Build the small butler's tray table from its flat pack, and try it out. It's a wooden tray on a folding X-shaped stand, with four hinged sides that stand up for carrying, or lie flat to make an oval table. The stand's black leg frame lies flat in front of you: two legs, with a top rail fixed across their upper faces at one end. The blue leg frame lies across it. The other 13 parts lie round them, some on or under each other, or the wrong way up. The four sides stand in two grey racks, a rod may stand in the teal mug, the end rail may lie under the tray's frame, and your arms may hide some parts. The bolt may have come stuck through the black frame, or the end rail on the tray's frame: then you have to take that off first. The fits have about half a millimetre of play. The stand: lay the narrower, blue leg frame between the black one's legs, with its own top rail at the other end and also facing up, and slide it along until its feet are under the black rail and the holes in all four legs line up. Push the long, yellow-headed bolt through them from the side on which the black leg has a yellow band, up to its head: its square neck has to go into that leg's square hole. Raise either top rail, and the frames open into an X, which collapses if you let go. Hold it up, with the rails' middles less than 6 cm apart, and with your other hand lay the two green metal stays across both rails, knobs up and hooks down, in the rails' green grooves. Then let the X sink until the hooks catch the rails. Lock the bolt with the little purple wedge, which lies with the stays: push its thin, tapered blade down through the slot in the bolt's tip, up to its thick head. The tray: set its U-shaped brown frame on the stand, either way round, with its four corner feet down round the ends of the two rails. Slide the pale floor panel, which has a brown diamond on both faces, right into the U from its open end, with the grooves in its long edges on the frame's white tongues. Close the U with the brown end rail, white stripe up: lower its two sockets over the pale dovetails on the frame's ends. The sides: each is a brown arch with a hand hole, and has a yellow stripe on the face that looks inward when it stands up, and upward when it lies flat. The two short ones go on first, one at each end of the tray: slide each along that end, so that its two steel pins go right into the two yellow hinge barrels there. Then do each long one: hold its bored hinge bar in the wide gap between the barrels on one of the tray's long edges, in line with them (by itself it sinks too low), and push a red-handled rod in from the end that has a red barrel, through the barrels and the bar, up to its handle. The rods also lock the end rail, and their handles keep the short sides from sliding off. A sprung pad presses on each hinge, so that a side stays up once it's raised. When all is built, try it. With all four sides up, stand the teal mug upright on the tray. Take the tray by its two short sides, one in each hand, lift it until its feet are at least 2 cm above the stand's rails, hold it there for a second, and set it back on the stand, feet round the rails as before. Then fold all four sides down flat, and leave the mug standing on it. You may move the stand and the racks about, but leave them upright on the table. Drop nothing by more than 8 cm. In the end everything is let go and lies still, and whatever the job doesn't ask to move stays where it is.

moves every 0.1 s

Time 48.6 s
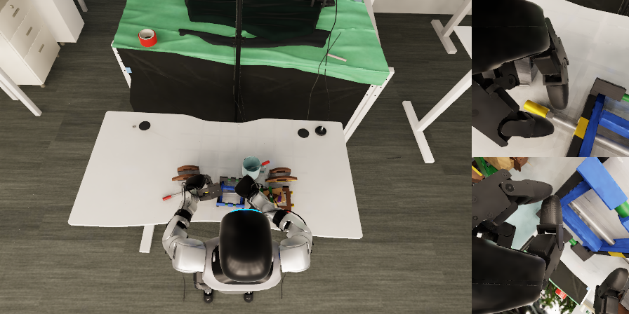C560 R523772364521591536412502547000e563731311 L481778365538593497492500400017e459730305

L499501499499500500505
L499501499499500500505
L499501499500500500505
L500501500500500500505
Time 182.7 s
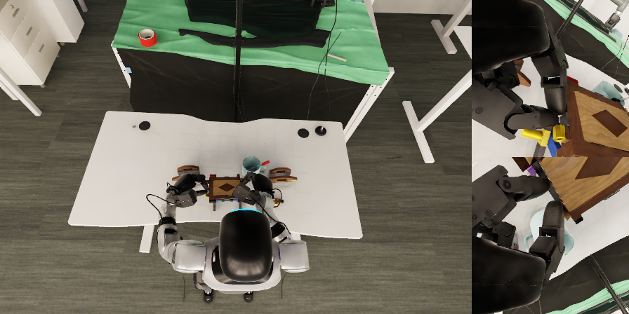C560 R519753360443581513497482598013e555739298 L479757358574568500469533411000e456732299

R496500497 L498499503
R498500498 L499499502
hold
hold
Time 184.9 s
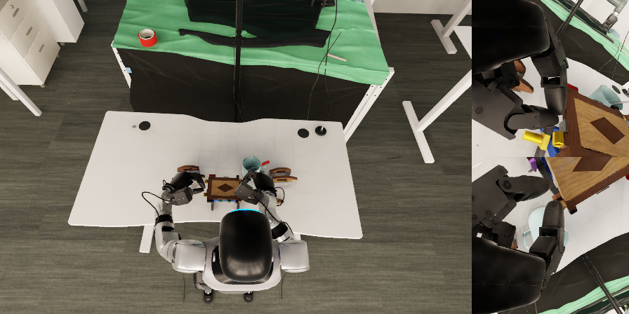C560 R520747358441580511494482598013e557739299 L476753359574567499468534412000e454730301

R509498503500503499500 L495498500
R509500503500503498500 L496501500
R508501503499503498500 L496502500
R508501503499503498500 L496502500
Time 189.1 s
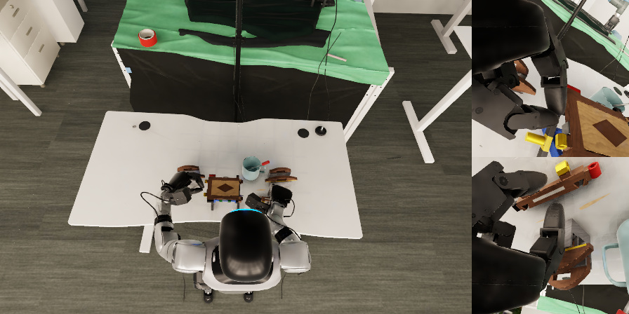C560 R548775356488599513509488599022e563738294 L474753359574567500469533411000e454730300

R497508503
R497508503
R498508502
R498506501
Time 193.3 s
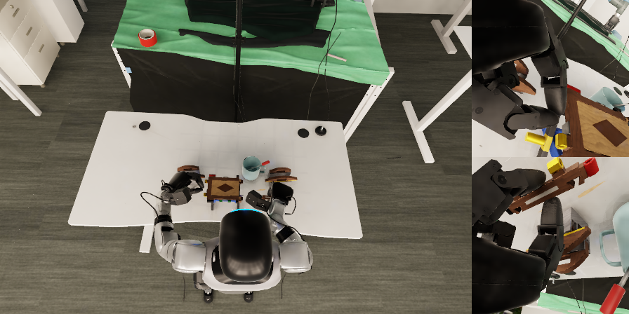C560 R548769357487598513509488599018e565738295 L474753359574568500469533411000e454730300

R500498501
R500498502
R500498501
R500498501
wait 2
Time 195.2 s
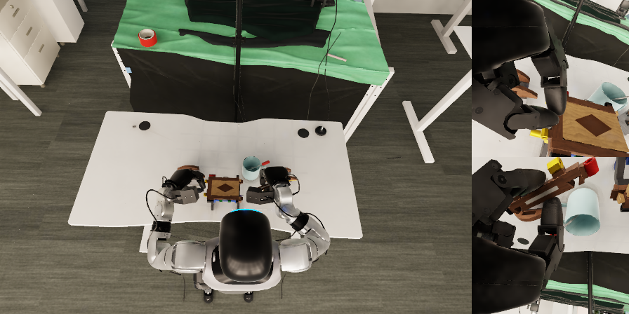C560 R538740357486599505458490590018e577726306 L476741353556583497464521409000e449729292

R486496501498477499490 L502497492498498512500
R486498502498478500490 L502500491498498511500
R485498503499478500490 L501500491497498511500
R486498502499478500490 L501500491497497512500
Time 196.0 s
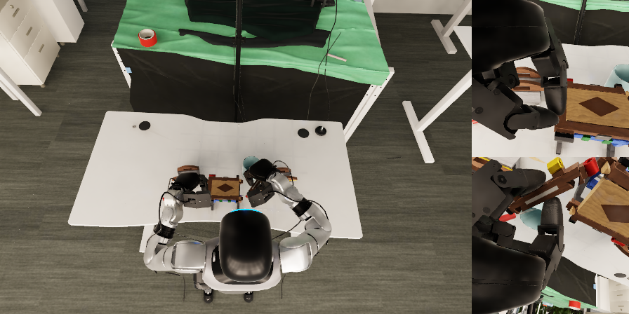C560 R528739359492600496416495555018e576719314 L478740347532594494463506407000e447727291

R483500500497478501490 L501501492498497512500
R483501500497478501490 L501500492498497512500
R484502500497478501490 L501500493499497512500
R485504500497479502490 L501499494499497511500
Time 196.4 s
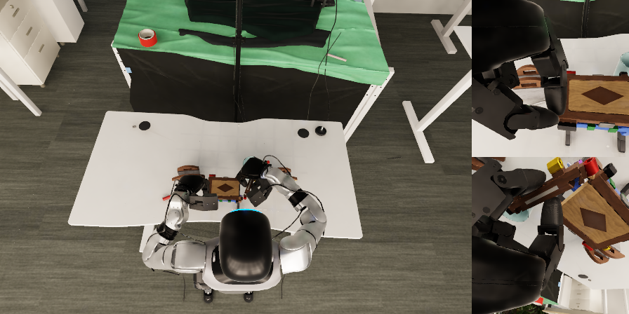C560 R522741359496600492405499530018e572717320 L479740344519598491464498407000e446726292

R486505500497482502490 L501500494499498510500
R488504501498485503490 L500500495499498508500
R490502501498489503490 L499500496500498507500
R492501501498491503490 L499499498500497506500
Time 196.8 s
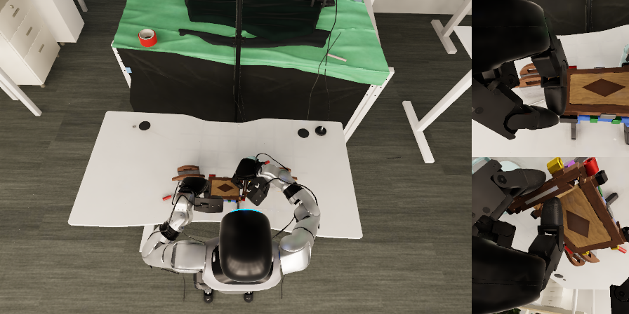C560 R518744359499599490401500512018e567715324 L479739341510599489465493406000e446725294

R492500501498491503490 L499499498500497505500
R491499502499491503490 L499499498500498505500
R492499502499492503490 L499500498501498505500
R494498502499496503490 L499499500501498504500
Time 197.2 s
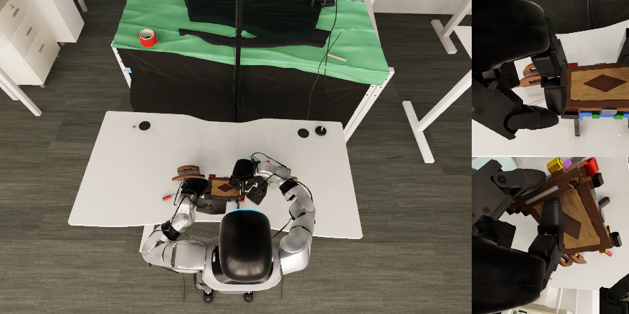C560 R516745359501599489400501500018e564714327 L480739340505599488466491406000e446725295

R496496502499499503490
R497494503499501504490 L499499502
R496493503499501504490 L498499502
R496493503499501504490 L498499502
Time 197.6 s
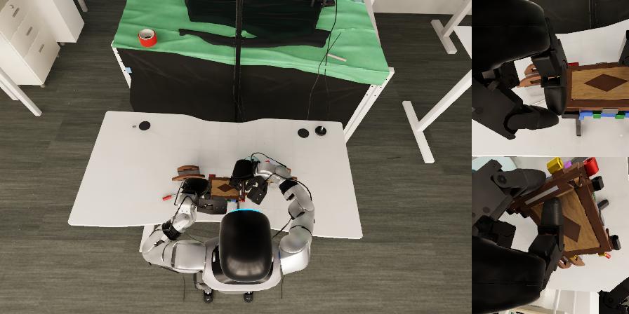C560 R516746359502599488400502500018e563713327 L480739340504599488467490406000e446725295

R495492502500501504490 L499499502
R496493502500501504490
R497495502500501503490
R499497501
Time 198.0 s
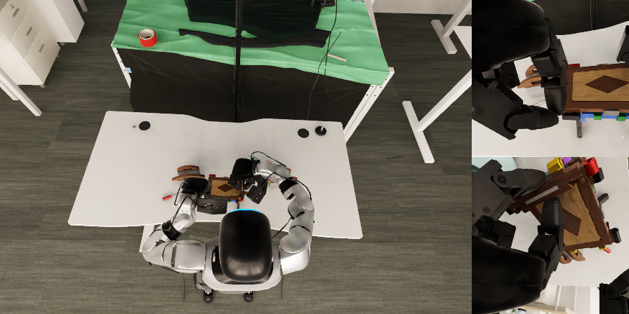C560 R515744359498599488400498500018e563713327 L479739340504599489468491406000e446725296

hold
hold
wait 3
R500502500
R500504500499500498490
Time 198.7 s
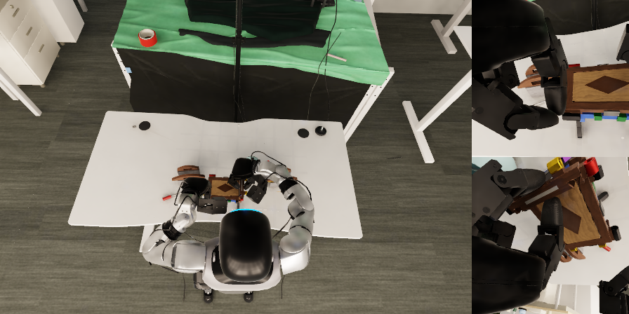C560 R515744359498599488400498500018e562713327 L479739341504599489468491406000e446725296

R500506500499500497490
R500507499499500496490
R500507499499500496490
R500507499499500496490
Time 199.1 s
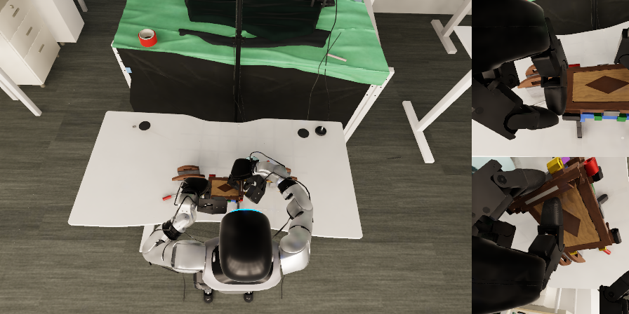C560 R515745359500599487400500501018e562713328 L479739341504599489468491406000e446725296

R500505499
R501504500
R501503500
R501504500
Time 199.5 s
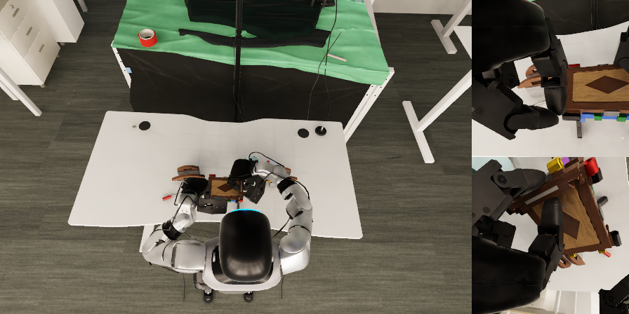C560 R515746359502599486400502501018e561713328 L479739341504599489468491406000e446725296

R500505500
R500506500
R500506499
R501506499
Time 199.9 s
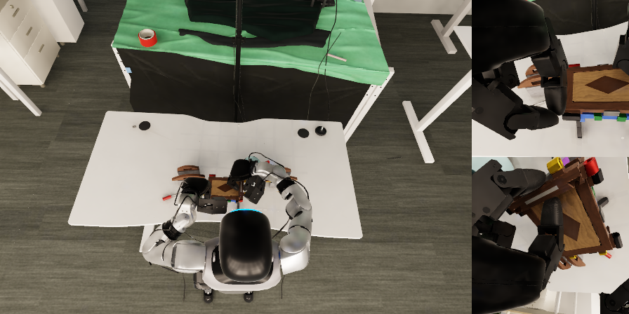C560 R514747359502599486400502501018e561713328 L479739341504599489468491406000e446725296

R501505499
R501505499
R501504499
R501504499
R501504499
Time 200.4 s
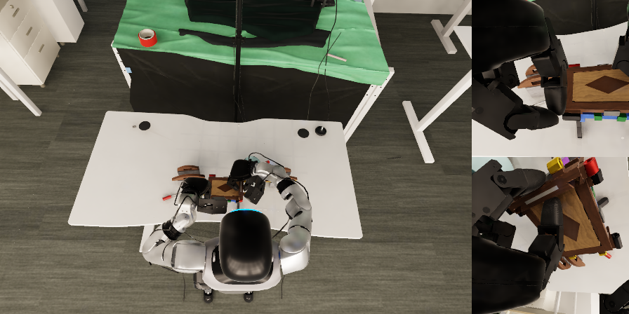C560 R514747359502599487400502501018e561714328 L479739341504599489468491406000e446725296

R501503499
R501503499
hold
hold
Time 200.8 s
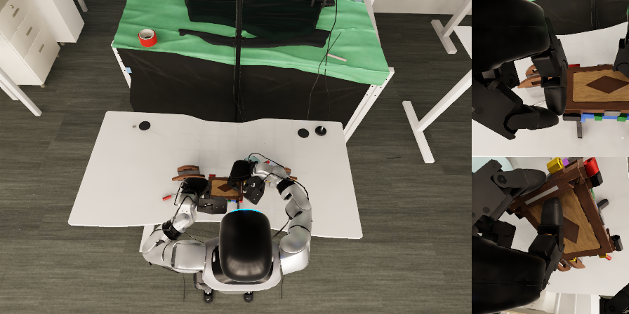C560 R515748359503599486400503501018e561714328 L479739341504599489468491406000e446725296

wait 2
R500500500500500500514
R501501500500500500511
R501501500500500500509
R500500500500500500505
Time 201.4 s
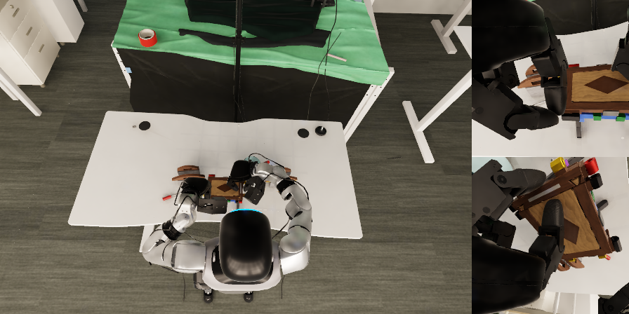C560 R515748359502599487400502500021e561714328 L479739341504599489468491406000e446725296

R501496501
R501491500
R500486500
R499483501
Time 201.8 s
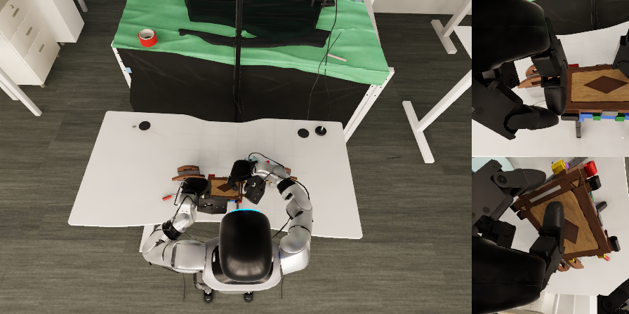C560 R515746359504599486400504500023e561713328 L479739341504599489468491406000e446725296

R499486502
R499490503
R499494502
R499495502
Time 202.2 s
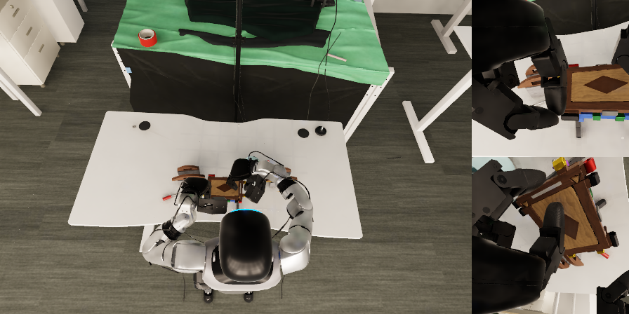C560 R515744359504599486400504500024e562713328 L479739341504599489468491406000e446725296

R499495502
R500495503
R500496502
R500498501
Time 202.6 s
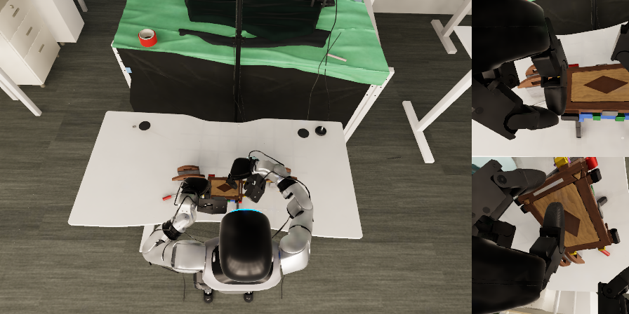C560 R515743359503599486400503500024e562713328 L479739341504599489468491406000e446725296

hold
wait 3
R508500495501508500500
R517500491501516499500
R521498489502520499500
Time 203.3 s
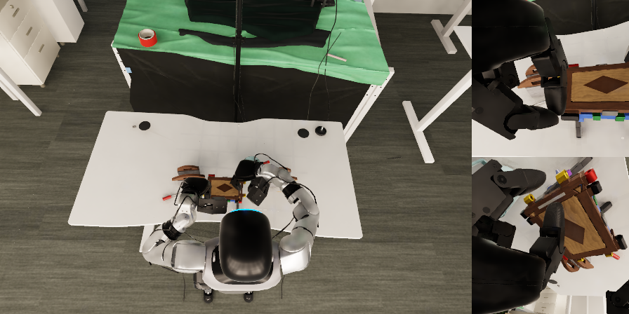C560 R520744357502599486401504512024e568715324 L479739341504599489468491406000e446725296

R518495491504520500500
R520496498504521500500
R522497503504522499500
R522497510504522499500
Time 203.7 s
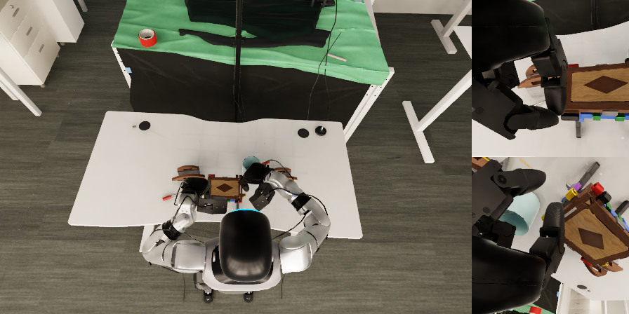C560 R527743355500599489407504536024e576718316 L479739341504599489468491406000e446725296

R523498513504522499500
R524499516504523499500
R525500517504523499500
R525500517504523499500
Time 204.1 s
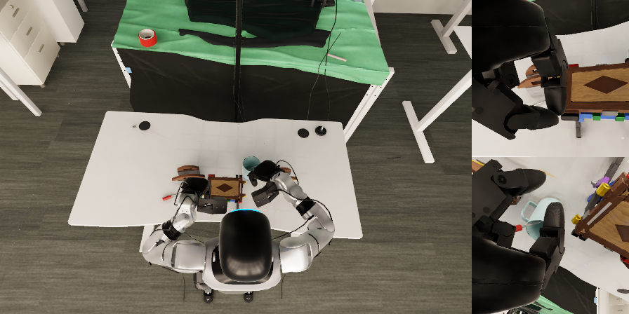C560 R535743359497600491419503559024e579718313 L479739341504599489468491406000e446725296

R526500517504523498500
R527500517504523498500
R527499517504523498500
R528501518504523498500
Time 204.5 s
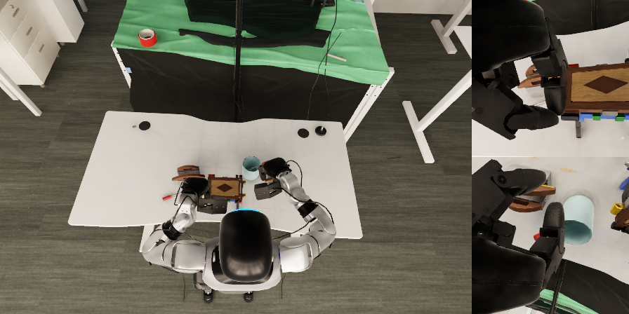C560 R543743364497600495437502578024e580719311 L479739341504599489468491406000e446725296

R528501519504523498500
R528505522504523498500
R527508524503523498500
R526511528503522498500
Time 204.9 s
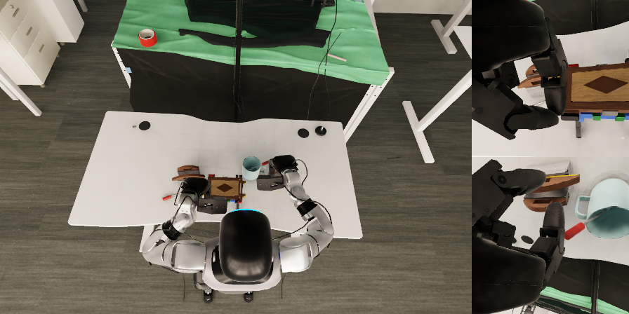C560 R550744371496600499460500591024e578720312 L479739341504599489468491406000e446725296

R525511529503520497500
R521512524502516497500
R518512520502513497500
R514511516501509497500
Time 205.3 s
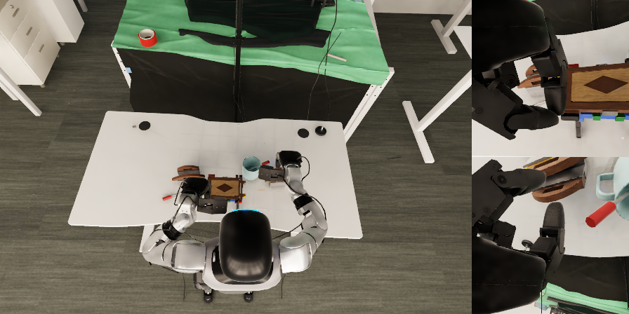C560 R556748379496600501477498597024e574720316 L479739341504599489468491406000e446725296

R511509514501507497500
R509508512501506497500
R507507509501504497500
R506506508501503497500
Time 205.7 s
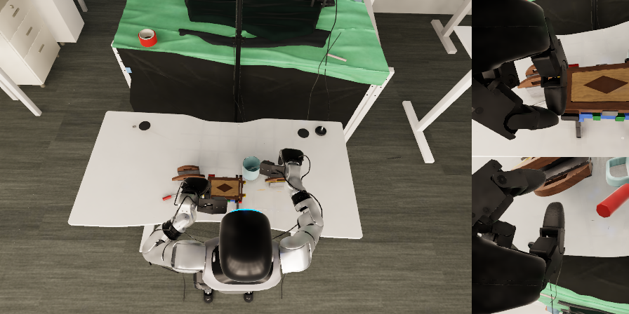C560 R559750383497600502485498599024e571720318 L479739341504599489468491406000e446725296

R506505507501503496500
R504504507501503497500
R505504507501503497500
R504503506501502497500
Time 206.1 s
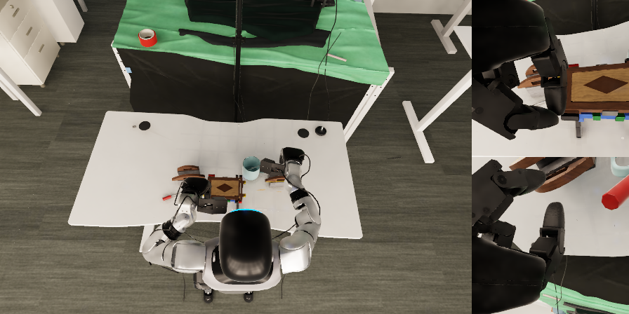C560 R560751385497600502489497599024e570720320 L479739341504599489468491406000e446725296

R503502503501500497500
R501501501501499497500
R500500501501499497500
R501500501501499497500
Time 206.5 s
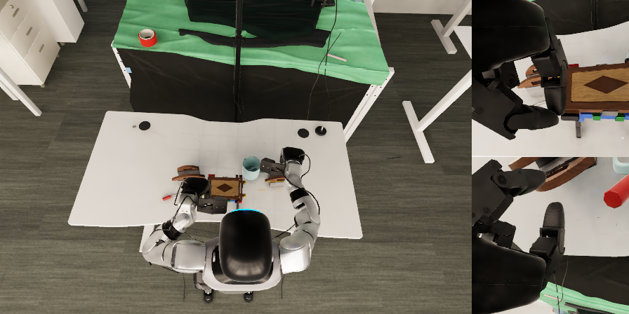C560 R560752385497600503490497599024e569720320 L479739341504599489468491406000e446725296

R501500501501499497500
hold
hold
hold
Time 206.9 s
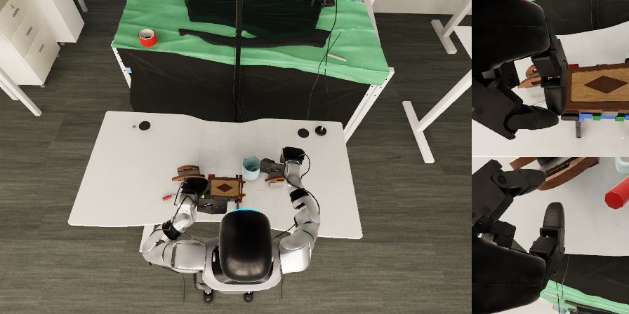C560 R560752385500600503489497599024e569720320 L479739341504599489468491406000e446725296

hold
R499505500
R499510501
R500509500
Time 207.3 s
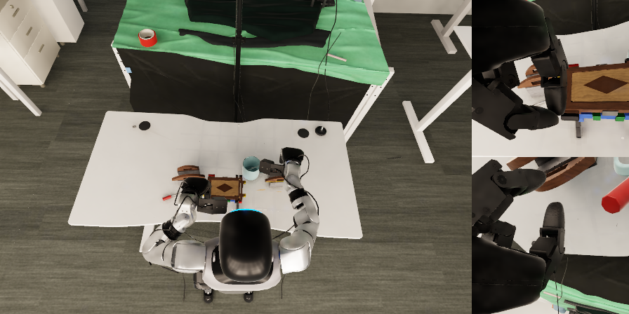C560 R560753386500600504489496599024e568720320 L479739341504599489468491406000e446725296

R501509499
R500508500
R500511499
R500511499
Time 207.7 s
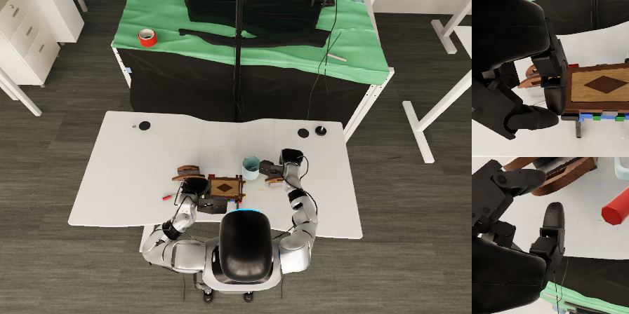C560 R560756386500600504489496599024e567721320 L479739341504599489468491406000e446725296

R500510499
R500511499
R500509499
R500506499
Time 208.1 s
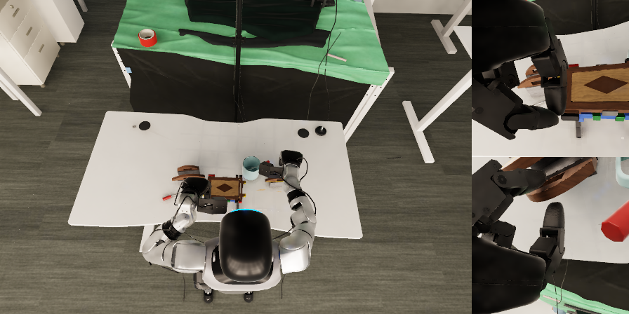C560 R560759386501600504489496599024e566721320 L479739341504599489468491406000e446725296

R499502499
R499501499
hold
R498501499
hold
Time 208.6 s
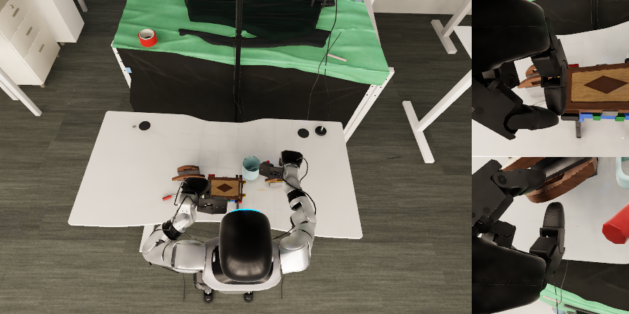C560 R560759386500600504489496599024e566721320 L479739341504599489468491406000e446725296

hold
hold
hold
hold
R500501500499500500476
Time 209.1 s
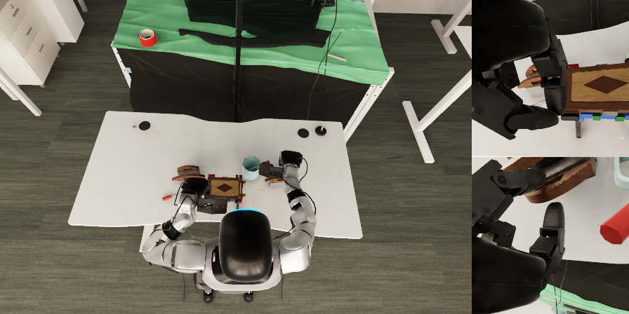C560 R560759386500600504489496599021e566721320 L479739341504599489468491406000e446725296

R500500500499500500476
R501500500499501500485
R501500500500500500494
R500500500500500500494
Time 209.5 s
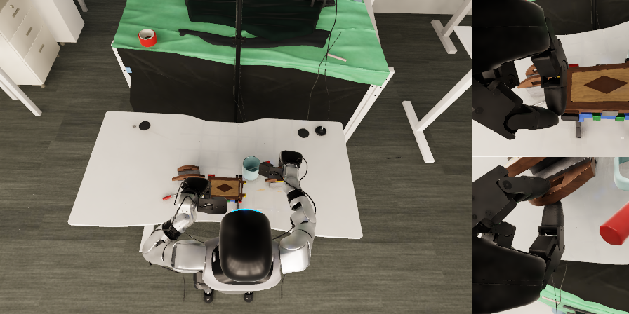C560 R560759386500600503489497599010e566721320 L479739341504599489468491406000e446725296

R500499500500500500494
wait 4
R500493500 L503503506501503498500
R501487500 L507505512503505497500
R501480500 L510507516503507495500
R501478500 L511507518503508495500
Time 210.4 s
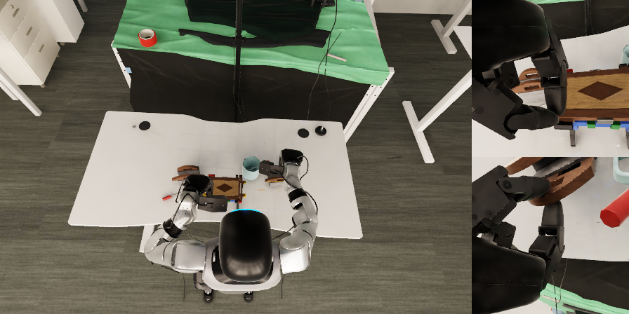C560 R560755385500600502488497599010e568720320 L481741345507599493463495407000e447726297

R496470497501495499494 L510507516502507496500
R491463494501490499494 L509506514502507496500
R489461494501488499494 L507505511502506497500
R485463491500486500494 L508505511502506496500
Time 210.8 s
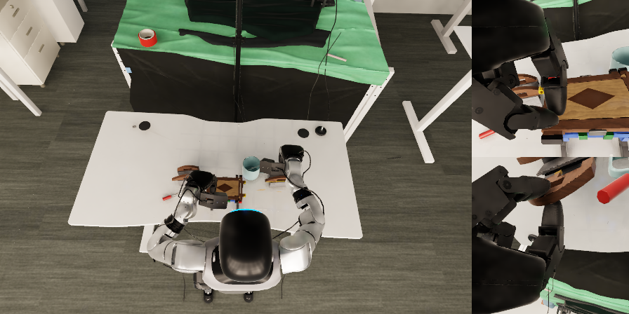C560 R558744383501600502478499598010e573717319 L484743350510599495457499410000e449727299

R484462490500484500494 L509505513502506496500
R485466491501485501494 L508504512502505496500
R483471490501484501494 L509505513502506496500
R482476488501482501494 L511506514502507495500
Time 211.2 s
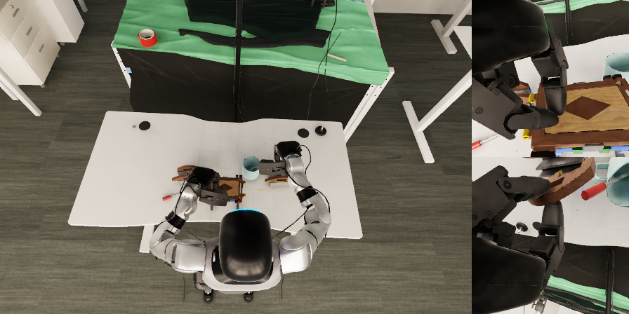C560 R553734380501600501460500592010e576714319 L486745355513599497452504412000e450727301

R480481486501479501494 L512507516503508495500
R480485486501478501494 L512508516503509495500
R479490486500477501494 L509505510502506496500
R480493486500477501494 L506502504500504497500
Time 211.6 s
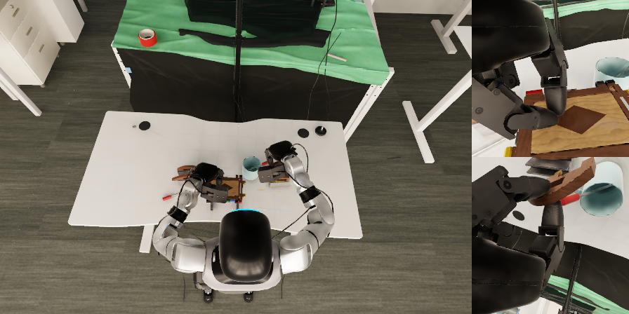C560 R546731375502600500437501578010e578712319 L489748360517599499446509416000e452727304

R479495485500477501494 L503499500
R479496485500478501494 L503498500
R479496485501478501494 L503497500
R479497484500478501494 L503497500
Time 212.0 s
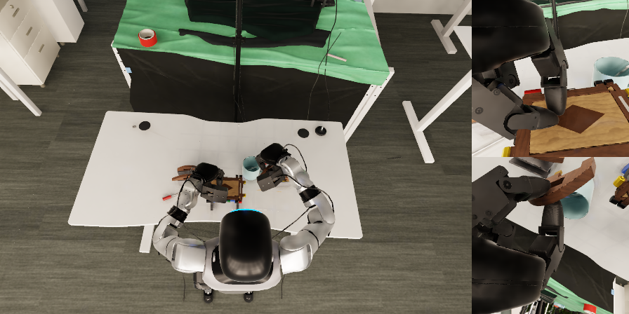C560 R539730370502600500419502558010e578711319 L489748360518598498445509417000e452727304

R479498484500477501494 L502498500
R478499484500477502494 L501498500
R479503484499478502494
R478506484499478502494
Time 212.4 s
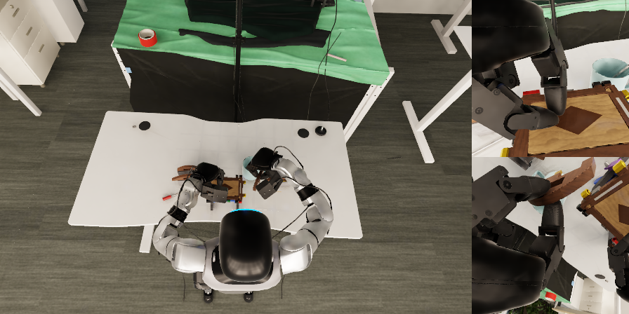C560 R532731364503600500406503534010e576711321 L490747360519598498445509417000e452726305

R479510485499479502494
R482513487499481502494
R486512490499485502494
R489510493500489502494
